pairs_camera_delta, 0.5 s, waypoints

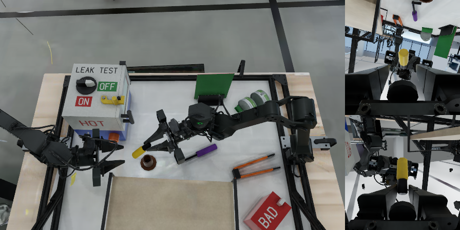R -76 96 847, -92 36 -16, 39 82 -41, 18. L -164 126 851, 97 -3 26, -19 -76 62, 45. Camera 1034, -1 -43 -90

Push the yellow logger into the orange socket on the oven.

R: position x=+0 y=+0 z=+0 grip=-18 | L: position x=+18 y=+2 z=+13 rotation rx=-0.1 ry=-0.1 rz=-0.1 grip=+1
